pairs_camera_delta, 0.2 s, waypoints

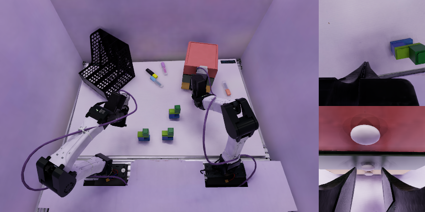R 230 -143 1061, 20 -63 75, 98 14 -14, 41. L -184 84 894, 12 4 99, 98 16 -12, 0. Camera 952, -2 -52 -86

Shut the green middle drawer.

R: position x=-3 y=+1 z=-13 rotation rx=+2.2 ry=-0.4 rz=-0.3 grip=-1 | L: position x=+0 y=+0 z=+0 rotation rx=+0.4 ry=-0.1 rz=+0.0
